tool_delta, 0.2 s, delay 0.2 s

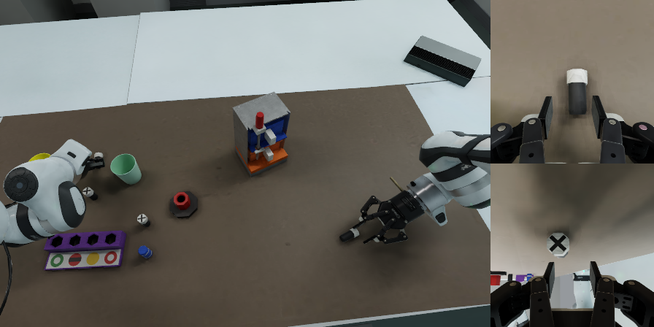R 325 764 224, -75 55 -37, 43 -3 -90, 44. L -509 772 465, -12 77 62, 98 1 18, 44. Camera 810, 0 86 51, 100 0 0

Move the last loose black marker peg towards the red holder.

R493486496504497499501 L501501403501468476499
